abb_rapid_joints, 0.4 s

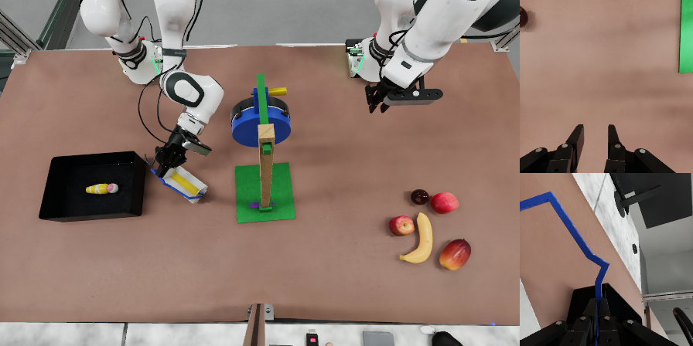R joints -75 -45 113 -132 -60 146 65, 543 -324 161, 76 -55 -35, 12 -41 90, 6. L joints -22 -23 -2 -137 -1 114 -23, 396 363 316, -1 0 -100, 1 -100 0, 29. Camera 819 26 939, -33 -2 -94, 0 100 -2
T_ROB_R: MoveAbsJ [-75.5,-44.6,113.1,-132.3,-59.5,146.3,64.7], vmax, fine, tool0;
T_ROB_R: g_MoveTo 6.1;
T_ROB_L: MoveAbsJ [-21.6,-22.8,-1.9,-137.0,-0.7,114.2,-23.3], vmax, fine, tool0;
T_ROB_L: g_MoveTo 29.1;

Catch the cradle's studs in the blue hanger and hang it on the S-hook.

T_ROB_R: MoveAbsJ [-72.3,-42.2,109.8,-133.6,-60.0,145.3,62.8], vmax, fine, tool0;
T_ROB_R: g_MoveTo 0.0;
T_ROB_L: g_MoveTo 28.6;
